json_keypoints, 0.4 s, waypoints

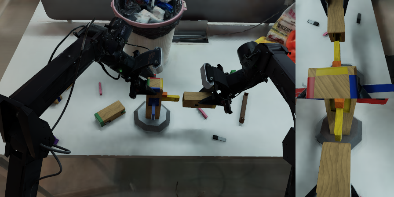R 432 -147 135, -1 70 -72, 100 1 0, 32. L 429 11 185, 2 -71 -71, -100 -2 0, 48. Camera -2 12 716, 58 2 -81, 6 -100 2
{"right": {"points": [433.0, -230.8, 221.0, 406.0, -147.3, 135.1, 457.8, -146.7, 135.1]}, "left": {"points": [427.2, 95.9, 270.4, 395.2, 10.5, 185.4, 463.0, 11.9, 185.5]}}

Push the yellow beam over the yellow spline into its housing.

{"right": {"points": [432.2, -229.0, 225.2, 411.8, -143.2, 141.6, 449.4, -142.5, 141.7]}, "left": {"points": [427.0, 95.9, 270.4, 402.1, 10.7, 185.4, 455.8, 11.8, 185.4]}}
